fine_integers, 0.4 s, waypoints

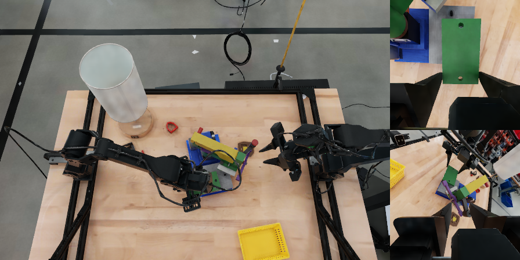R 4 -197 213, 1 75 -66, 76 42 49, 32. L -68 41 83, 6 -24 -97, -97 -26 0, 68. Camera -271 15 1049, 40 1 -92, 1 -100 -1
408,-19701,21268,-10955,-23431,-10735,3225,-6804,4086,8286,23548,-18135,2988,6770

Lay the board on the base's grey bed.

408,-19700,21268,-10952,-23449,-10713,3240,-5035,1642,7930,23159,-18535,3080,2671
